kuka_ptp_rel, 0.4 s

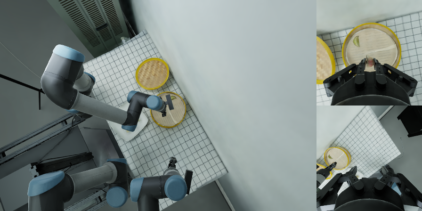R joints -203 -115 107 -81 -90 18, 332 -301 388, -2 2 -100, -66 -75 0, 85. L joints -227 -75 117 -142 -83 -32, 489 23 124, 20 -5 -98, -24 -97 0, 25. Camera 372 -127 1303, 8 15 -99, 88 -48 -1

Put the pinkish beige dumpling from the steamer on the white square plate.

L: PTP_REL {A1 -10.20, A2 -10.21, A3 13.54, A4 -3.16, A5 0.30, A6 -1.78}
L: GRIP(0.1)
